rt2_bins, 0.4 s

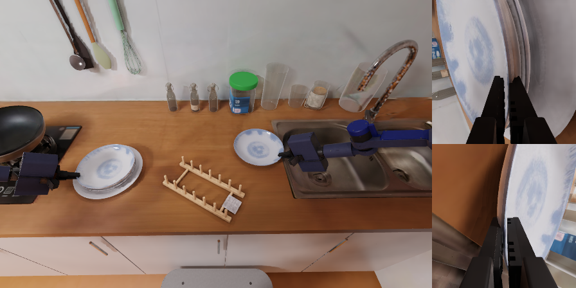R 573 -263 35, 42 65 -63, 35 52 78, 3. L 460 502 60, 38 -69 -62, -33 53 -78, 3. Base. Head 0 47. Camera 47 -2 672, 68 0 -73, 0 -100 0

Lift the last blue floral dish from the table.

0 127 126 154 127 129 128 255 129 127 127 128 127 126 200 128 128 128 128 128
